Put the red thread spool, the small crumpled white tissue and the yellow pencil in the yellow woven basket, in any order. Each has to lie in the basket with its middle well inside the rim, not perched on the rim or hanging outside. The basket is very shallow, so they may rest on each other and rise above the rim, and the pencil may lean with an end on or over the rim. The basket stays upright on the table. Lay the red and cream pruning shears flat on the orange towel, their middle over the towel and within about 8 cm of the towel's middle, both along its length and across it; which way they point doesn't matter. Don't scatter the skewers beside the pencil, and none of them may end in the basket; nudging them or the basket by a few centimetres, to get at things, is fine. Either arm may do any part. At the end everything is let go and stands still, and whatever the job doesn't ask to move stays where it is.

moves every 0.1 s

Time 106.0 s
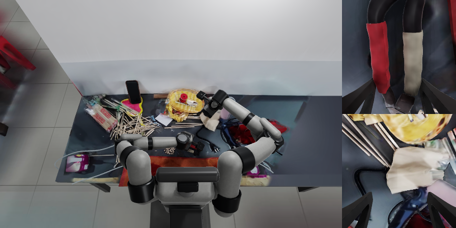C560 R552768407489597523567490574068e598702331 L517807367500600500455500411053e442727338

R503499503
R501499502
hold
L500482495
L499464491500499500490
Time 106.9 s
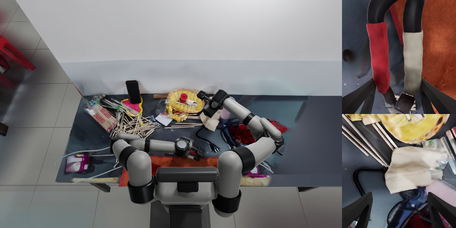C560 R552768407489597523567490573068e598702331 L515798354499600498459498409053e438722337

L490494470502495500490
L492495470502494499490
L495496481501496499490
L496503484501497500490
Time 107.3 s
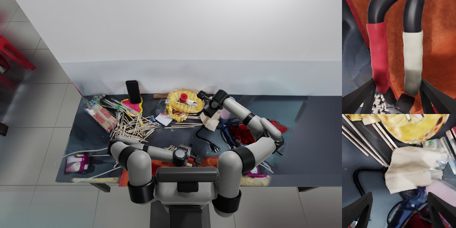C560 R553768407489597523567490573068e598702331 L511797342499600498464498407053e436723334

L496507486502497500490
L498507485501497499490
L498506484
L499501494
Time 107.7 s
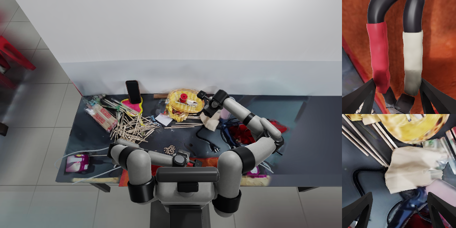C560 R553768407489597523567490573068e598702331 L510801336500600499467499406053e435727332

L499502498
L500504499
L499505499
L499505500
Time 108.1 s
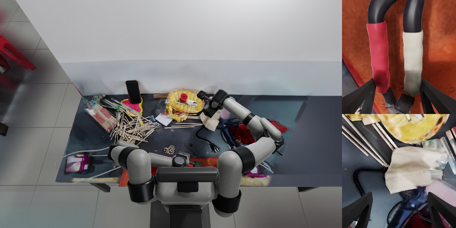C560 R553768407489597523567490573068e598702331 L510803334501600499467499405053e435729330

L499504502
L499504501
L499503501
L500503501
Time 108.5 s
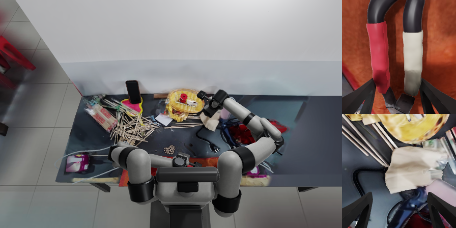C560 R553768407489597523567490573068e598702331 L510805334500600499468499405053e435731329

L500502502
L500500502
L500498503
L500498503
L500498503
L500498503
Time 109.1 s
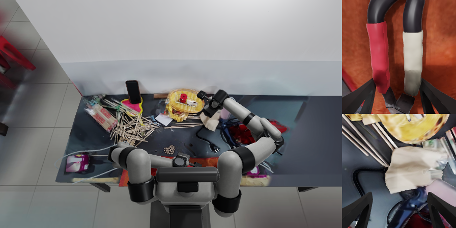C560 R553768407489597523567490573068e598702331 L510806334500600499468499405053e435731329

L500498503
L500499503
hold
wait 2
L500499501501499500520
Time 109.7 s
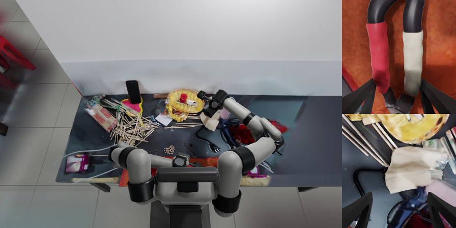C560 R553768407489597523567490573068e598702331 L510806334500600500468500405053e435731329

L500499500501499500520
L500500500500499500519
L498501499
L498500499
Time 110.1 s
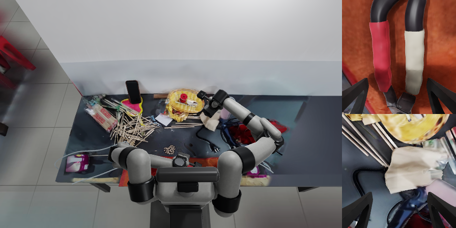C560 R553768407489597523567490573068e598702331 L510806335501600501468501405071e435731329

L499500498
L499501499
L498485501
L497469501
L494455508
L489455510
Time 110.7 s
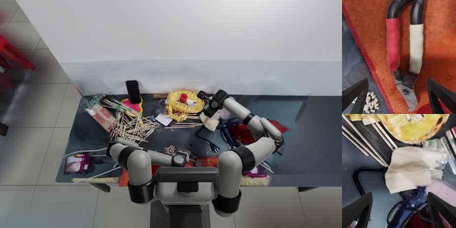C560 R553768407489597523567490573068e598702331 L510793337502600502468502405071e434723333

L482458517499499502507
L481461522499499502507
L483469520499500502506
L486476513
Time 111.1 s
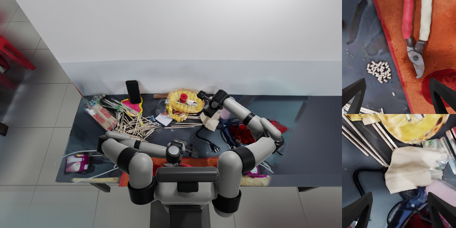C560 R553768407489597523567490573068e598702331 L504779345500600502468502405078e428710334

L491488504
L496496499
L499500495
L499500495
L499500495
L499500495
L500500495
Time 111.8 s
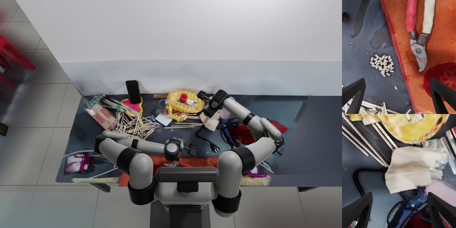C560 R553768407489597523567490573068e598702331 L502777347500600503469502405078e427707333

L500500495
L500499497
L500500496
L500500496
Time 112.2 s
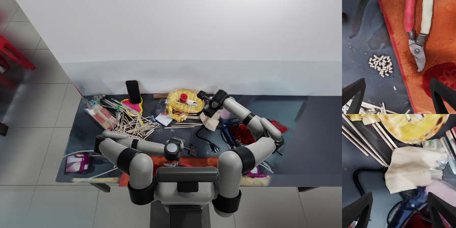C560 R553768407489597523567490573068e598702331 L502777347500600502469502405078e427707333

L500499497
L500499498
L500499498
L500500497
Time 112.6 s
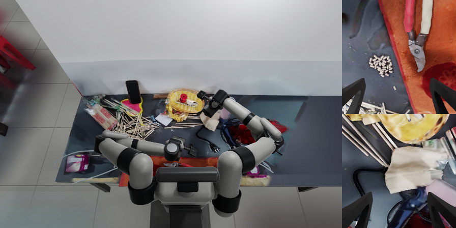C560 R553768407489597523567490573068e598702331 L502777346500600502468502405078e427707333

L500500497
L500500497
L500500497
L499500497
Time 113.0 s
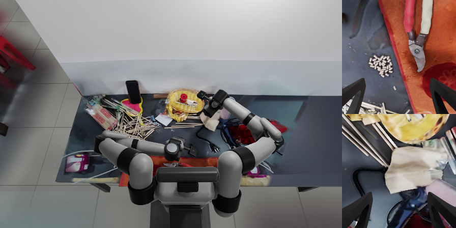C560 R553768407489597523567490573068e598702331 L502777346500600502468502405078e427707333

L499500497
L500500498
L500499498
L500500497
L500500497
L500500497
L500500497
L500500498
L500499498
L500500497
L500500497
L500500497
L500500498
L500500498
L500500497
L500500497
done
